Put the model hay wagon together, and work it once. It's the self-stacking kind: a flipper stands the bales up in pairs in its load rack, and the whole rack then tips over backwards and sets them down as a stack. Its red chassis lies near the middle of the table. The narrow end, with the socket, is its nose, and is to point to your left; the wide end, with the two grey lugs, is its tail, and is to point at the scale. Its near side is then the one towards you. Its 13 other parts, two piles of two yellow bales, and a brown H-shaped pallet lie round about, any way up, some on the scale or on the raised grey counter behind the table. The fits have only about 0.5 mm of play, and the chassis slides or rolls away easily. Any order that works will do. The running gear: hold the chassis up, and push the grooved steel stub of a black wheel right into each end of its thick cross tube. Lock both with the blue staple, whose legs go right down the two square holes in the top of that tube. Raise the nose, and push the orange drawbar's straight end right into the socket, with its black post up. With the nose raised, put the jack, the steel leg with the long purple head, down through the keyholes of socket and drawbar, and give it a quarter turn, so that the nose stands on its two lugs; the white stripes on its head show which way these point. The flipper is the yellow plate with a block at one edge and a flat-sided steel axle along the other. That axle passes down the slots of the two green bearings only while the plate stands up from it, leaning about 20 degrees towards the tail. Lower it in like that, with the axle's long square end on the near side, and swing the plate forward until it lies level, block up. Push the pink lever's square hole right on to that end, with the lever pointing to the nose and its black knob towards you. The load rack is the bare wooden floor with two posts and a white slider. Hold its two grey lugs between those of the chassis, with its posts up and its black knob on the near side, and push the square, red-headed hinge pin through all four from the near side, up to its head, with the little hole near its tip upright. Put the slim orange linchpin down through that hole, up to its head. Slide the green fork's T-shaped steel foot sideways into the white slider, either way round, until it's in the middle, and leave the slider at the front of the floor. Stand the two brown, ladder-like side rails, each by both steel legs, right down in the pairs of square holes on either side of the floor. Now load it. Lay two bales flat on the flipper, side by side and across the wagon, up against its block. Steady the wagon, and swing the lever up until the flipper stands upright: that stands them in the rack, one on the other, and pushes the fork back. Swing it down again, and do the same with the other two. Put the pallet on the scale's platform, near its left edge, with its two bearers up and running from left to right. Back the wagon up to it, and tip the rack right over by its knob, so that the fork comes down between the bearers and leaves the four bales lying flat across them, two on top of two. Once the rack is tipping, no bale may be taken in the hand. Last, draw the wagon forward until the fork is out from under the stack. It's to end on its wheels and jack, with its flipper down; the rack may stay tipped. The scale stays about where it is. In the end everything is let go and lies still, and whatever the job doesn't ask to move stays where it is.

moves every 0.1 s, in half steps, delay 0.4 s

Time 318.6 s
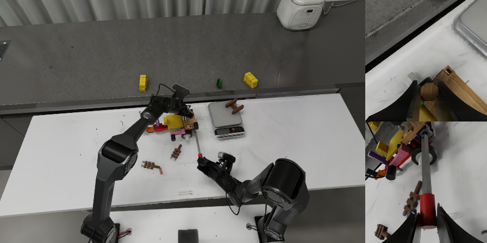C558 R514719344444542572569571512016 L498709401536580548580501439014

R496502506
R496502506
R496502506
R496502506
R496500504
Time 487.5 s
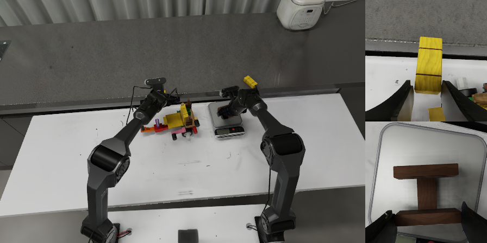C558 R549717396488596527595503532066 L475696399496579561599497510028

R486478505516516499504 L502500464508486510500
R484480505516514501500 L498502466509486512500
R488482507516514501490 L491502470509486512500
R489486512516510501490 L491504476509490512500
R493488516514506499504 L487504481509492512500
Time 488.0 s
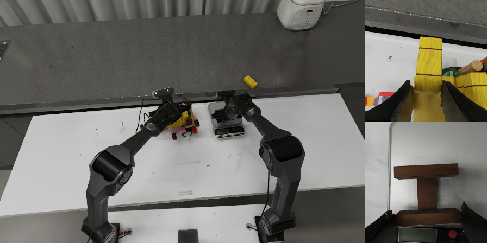C558 R544717392492595529597502523066 L482697390491578562598497518028

R497490518514504499500 L485504485509492512500
R499488520514502499490 L482502489507492512500
R501484520514502499490 L480500493507494512500
R501480522512500499504 L478502497505496514500
R503478522512498497500 L476506497505496514500
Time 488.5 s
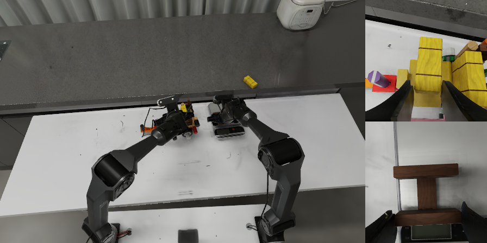C558 R540719389493595532599502515066 L486700384486575564597497524028

R503478522512498497490 L478506499505496514500
R503480522510498496490 L478506501505496514500
R505478522510498498504 L478502503505498514500
R503480520510498498500 L476500505505498514500
R501482518508500500490 L474500507503498514500
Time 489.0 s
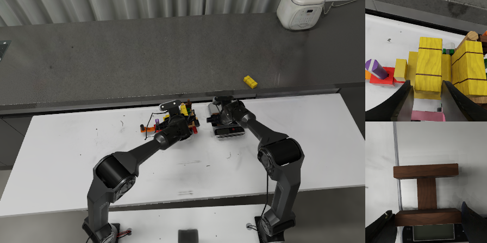C558 R540719389494594533599502513066 L487702381485574565596497526028

R501486514506500500490 L474498507503498514500
R502490508504500500504 L474498507503500514500
R502496504 L478500505503500512500
R502500502500500500490 L482500503502498508500
L486498503
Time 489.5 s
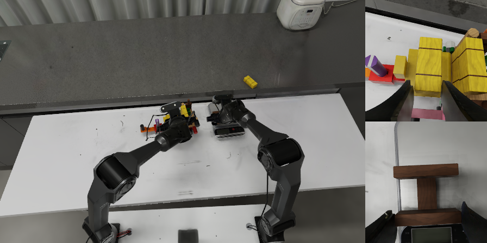C558 R540718390495593536599500514066 L487702381484573566596496527028

R502500500500502500504 L490498502
L494500500
R502502500500500500490
hold
R502502498500500500504
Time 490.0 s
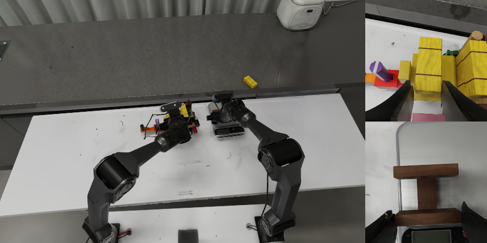C558 R540717391494593537599500515066 L485702381482572567597501526028

hold
R500502498500500500490
hold
R500502498498500500504
R500506500 L498502498502500500500
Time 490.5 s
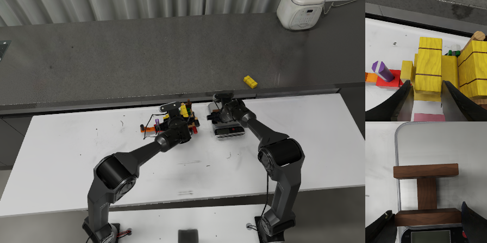C558 R540717392495593538599500514066 L485702381481572567596501526028

R500512504500500498490 L498504494504498500500
R500514506 L496512496
R500518508500500498504 L498518498
R500520506 L502522498
R500520504500500500490 L504524498
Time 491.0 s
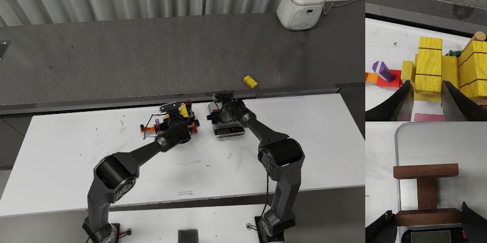C558 R540717392494592538599500514066 L484703381480571567596501527028

R500516504 L504522498
R500514502498500500504 L504524500
R500514500 L502526498
R500514500498500500490 L500528498
R500514500 L500524498
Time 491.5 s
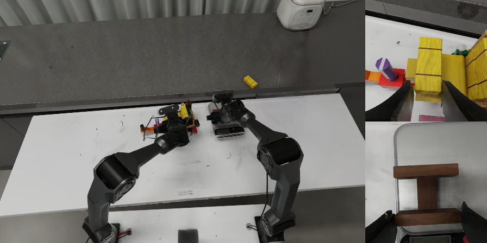C558 R540718393495592539599500515066 L483705381480570569596500528028

R500512500498500500504 L498520498
R500512500 L496518498
R500512500498500500490 L496516498
R500512500 L496514498
R500508500498500500504 L498512498
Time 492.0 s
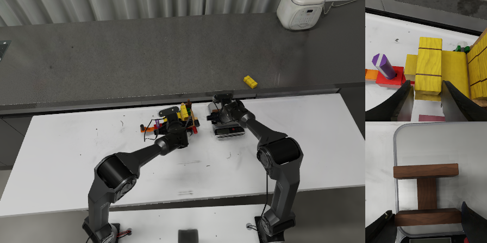C558 R540719393494592539599500515066 L483708381480570569596499528028

R500504500 L498510498
R500502498498500500490 L498510498
L498510498
R500502500498500500504 L498510498
L498508498
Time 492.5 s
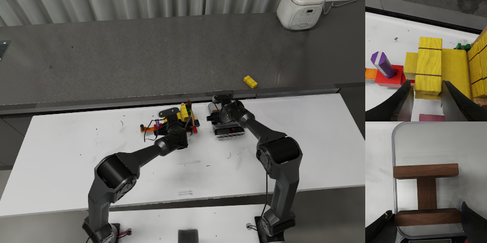C558 R540720393495592539599500515066 L483708380481570569596499527028

R500502498500500500490 L498506500
hold
R500502498498500500504
hold
R500502498500500500490
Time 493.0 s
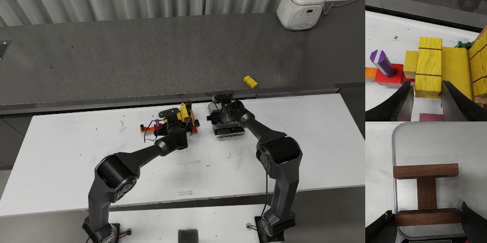C558 R540720393494592539599500515066 L483709380481570569596500527028

hold
R500502498500500498514 L498500500500498502514
R500502498500500498513 L498500500500498502512
R500502498500500498509 L500498500500498500506
hold
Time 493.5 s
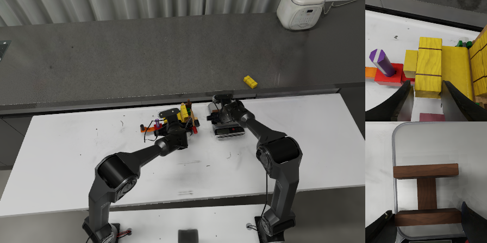C558 R540720393494592539599500515066 L483710380481570569596500527028

L502496500
L502496500
L502496500
L504496500
L504496500
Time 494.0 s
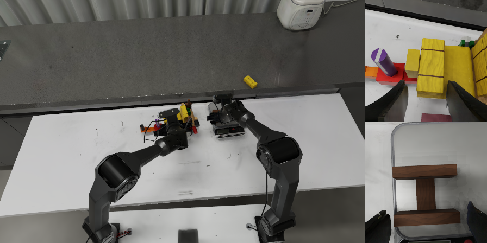C558 R541720393495592539599499515078 L483710380480570568596501527039

hold
hold
hold
hold
R498482496 L502486492
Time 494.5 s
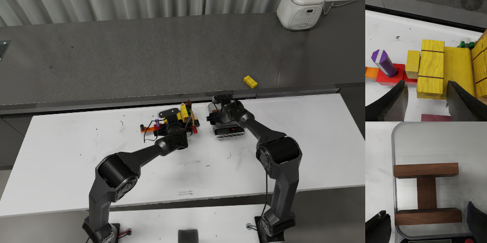C558 R540720393495592539599499515078 L483710380480570568596501528039

R498466492498498502500 L507472484500502502500
R501448486 L505456476
R499432486 L507442470498504502500
R514424503502496506500 L487450473490508506500
R527424517504492510500 L467462480482510509500
R540434534503488512500 L453480486475516513500
R546444542505484514500 L444488489473518513500
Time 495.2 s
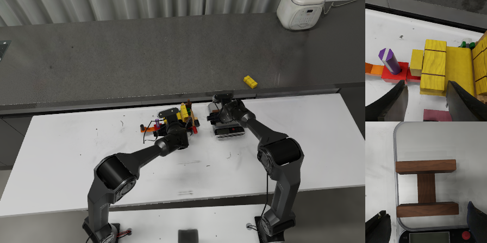C558 R541717391495593537599499515078 L482707378478571567596501530039

R546450548507480514500 L448494492473522511500
R546458552509478516500 L452498492474524509500
R547464554511478517500 L458504492474526505500
R547466556515478517500 L462506492476528503500
R549466558519478517500 L468508492478530501500
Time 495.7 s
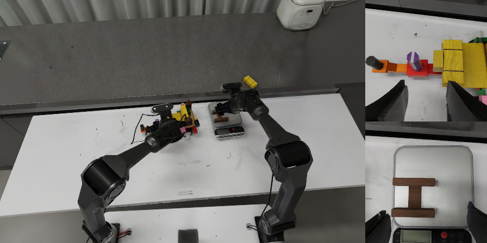C558 R548703398485591540597505524078 L473700374478579557597512521039

R551464561523478517500 L472510493480530499500
R532470542517486515500 L486510495486522497500
R534468542519486513500 L490510496488522495500
R540466546521486515500 L488508497488524491500
R534466540521488513500 L494508498490522492500
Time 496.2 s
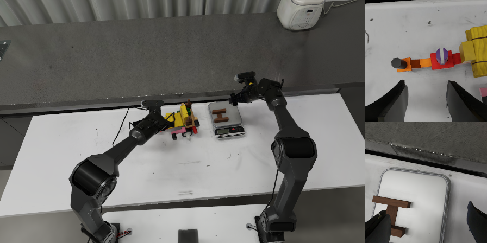C558 R560699409472585545592510539078 L463701373482588544598518503039

R542466542523488513471 L494508502492524492500
R546466544527486513471 L494508504492524490500
R540464542525488513485 L498508504494522490500
R548468542527490513500 L498508508497524488500
R548468544529490513500 L498508510499524486500
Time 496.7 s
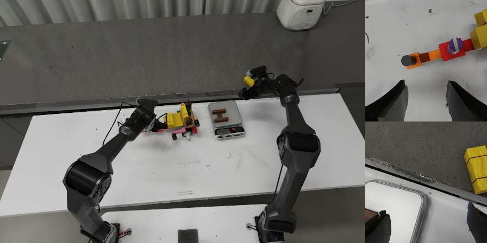C558 R570697417465579551588507548065 L458702372488592537598517490039

R542468538529490511500 L502508510499522486500
R528472533525494511500 L501506514501524486500
R516476533523496511500 L499506518503526484500
R505468526517498513500 L497508524505530482500
R499462518515500513500 L497512528507528480500
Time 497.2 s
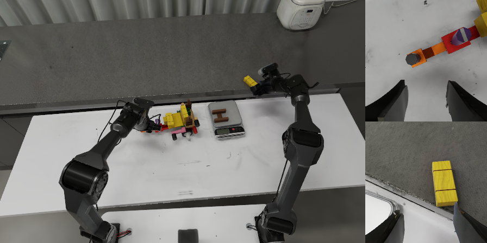C558 R582699426461570559584501555050 L454703372497595531596512473039

R496454510511500513500 L501514530509524480500
R494450508511500513500 L503518530509520482500
R494452508511500513500 L507520528509516484500
R494454506509500512500 L511518523507508486500
R492460504507500512500 L513518521507504486500
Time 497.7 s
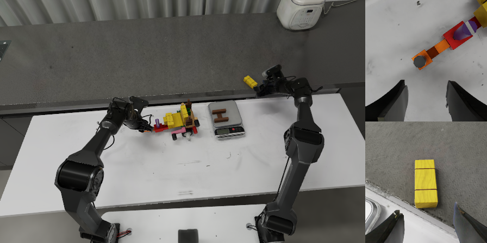C558 R585702429459567562582498557050 L450703374509595529590506456039

R490470502506500508500 L515520523507502486500
R490478500504500506500 L513522523509500486500
R494486500 L513522525509500488500
R496494498 L513518521507498488500
L513512519507498488500
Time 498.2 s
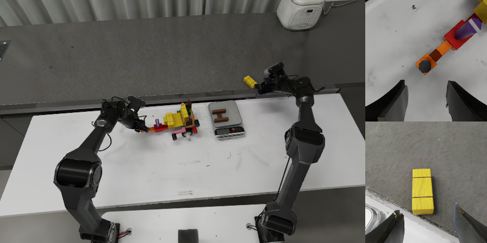C558 R585698430457563565583499556050 L448706376514595529585503448039

L515508517507496488500
L515506517506496490500
L515506517506494490500
L517506515506494490500
L513506513504496490500
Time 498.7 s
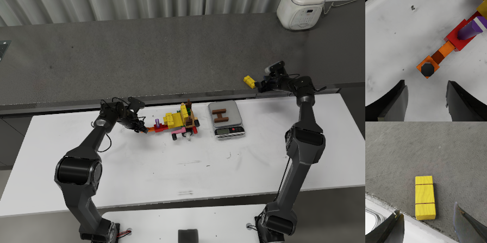C558 R584695430456561565583500556050 L448708377516594529584502445039

L510504508502498494500
L506500504
hold
hold
hold
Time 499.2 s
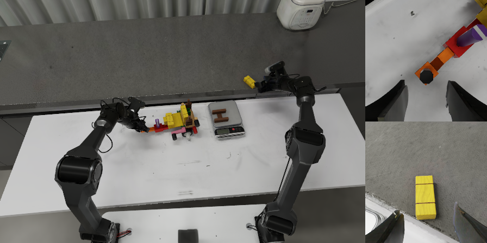C558 R584696430456562565583500556050 L449709378519593531585500447039

R494512508 L502512506
R487524513500498500500 L504522510
R485528515 L503528512
R483532519 L504526508
R487526519 L502522506500502498500
R489520519 L504518504
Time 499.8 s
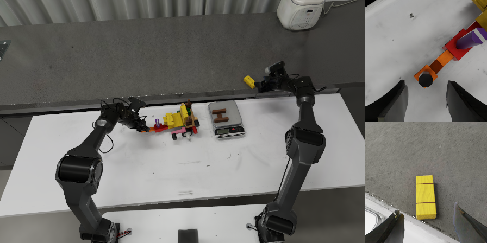C558 R584696430456562565583500556050 L449710379519593532585500447039

R491514518 L504514504
R491514520 L502514504
R491514520 L502514504
R491516520 L502516502
R493510516 L502510500
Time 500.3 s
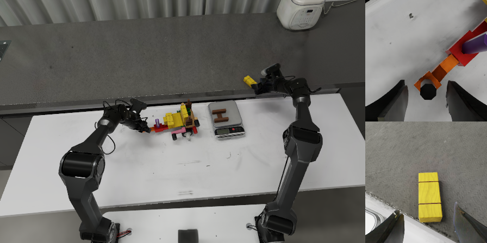C558 R582701432455562564582501557050 L450715381521593532585499447039

R495506512 L500504500
R496502510 L500500500
R498500510
R498500510504500498471 L500500498500500500461
R498500510504500498471 L500500498502500500461
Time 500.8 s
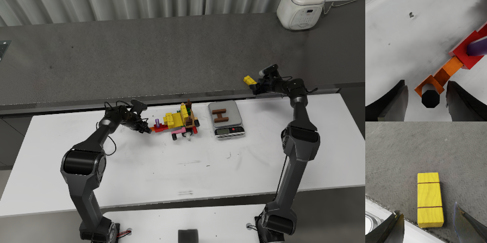C558 R581703433455562564582501557050 L450717382521593532585499447039

R498502508502500498484 L500500498502500500476
R498502504502500500494 L500500498500500502485
R498502502500500500494 L500500500500500502485
R500502500500500500494 L500498500500500502485
R500502500500500500504
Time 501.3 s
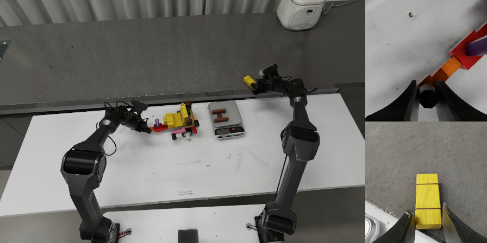C558 R581703434455561565582500557027 L450717382521592532585499447016

hold
hold
hold
hold
hold
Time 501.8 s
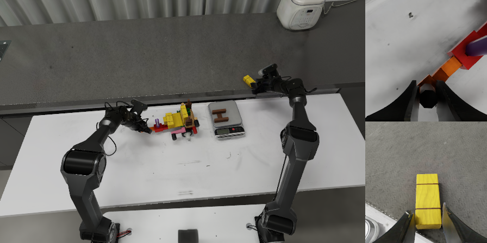C558 R580703435455561565582499557027 L450717381521592532585500447016

hold
R500490500
R500480500496500500500
R498474504496502502500
R494472504494502502500
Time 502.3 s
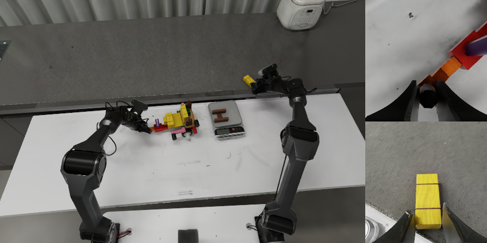C558 R580703435455561565582499557027 L450717382520593532585500447016

R486472503492500502500
R478474503492500502500
R460466498490500502500
R446460495488502499500
R434456489486502497500
R427456484486504495500
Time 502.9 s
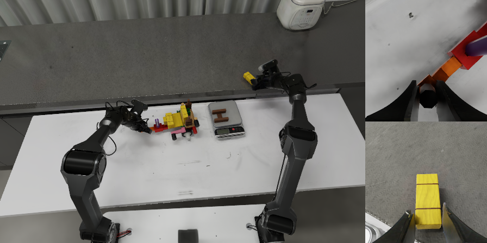C558 R580699437456562565583501556027 L450717382520593532585500447016

R429458483488504493500
R429454481492506494500
R431448479496506492500
R435448479496508492500
R435452477496508492500
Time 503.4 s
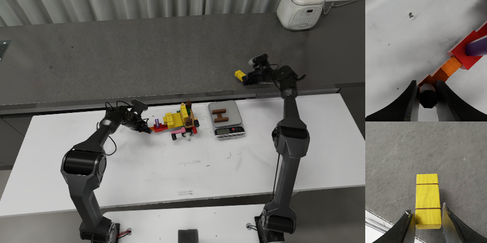C558 R567694436456568558583507555027 L450717381520593532585500447016

R435456475496508492500
R437454475498510490500
R439454473502510490500
R441452471504512490500
R443456471504512490500
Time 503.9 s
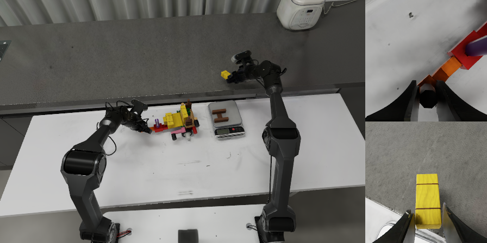C558 R549689431459574553584508554027 L450717381520593532585500447016

R443462471504514490500
R445464469506514490500
R447468467506514490500
R449468468508514490500
R451468470512514491500
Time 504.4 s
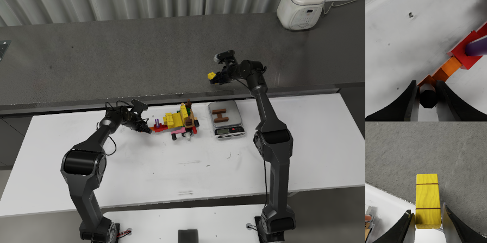C558 R532683423463578551586507551027 L450717381520593532585500447016

R451468472514514491500
R451470472516514493500
R453472472518514493500
R453474472518514493500
R455478472522514493500
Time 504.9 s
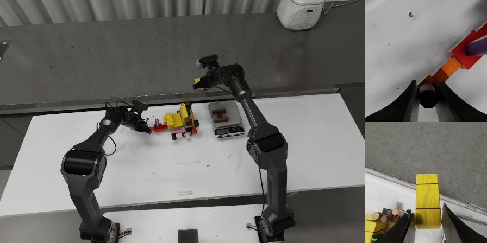C558 R515680411470581550589505546027 L450717381520593532585500447016

R455482470524514495500
R463484478524512495500
R461492480524510497500
R459500478524510497500
R471498489524508497500
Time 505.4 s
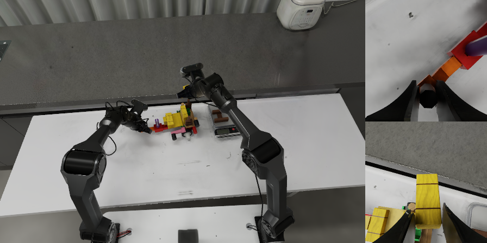C558 R502679399475580554592502539027 L450717381520593532585500447016

R474508491524508497500
R472516491524506499500
R482508501524506497500
R488512507522504497500
R489512512520502497500
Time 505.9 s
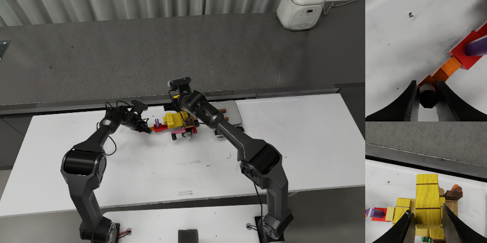C558 R493684389478579558594502534027 L450717381520593532585500447016

R493510514520500497500
R497508518518500495500
R499508520518500495500
R501506520518498495500
R501508520518496493500
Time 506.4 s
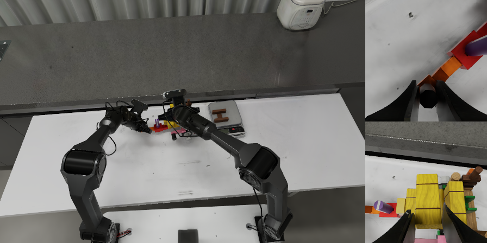C558 R488692384480577561596504528027 L450717381520593532585500447016

R501500520516496493500
R501498522516496493500
R503500522516496493500
R503506522516496491500
R503506522516494491500
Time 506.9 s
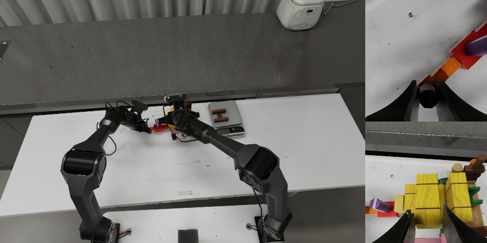C558 R488696383480576562597505524027 L450717381520593532585500447016

R503500522516494491500
R501496522517494489500
R501492522517492489500
R503492522517492489500
R503492522517492489500
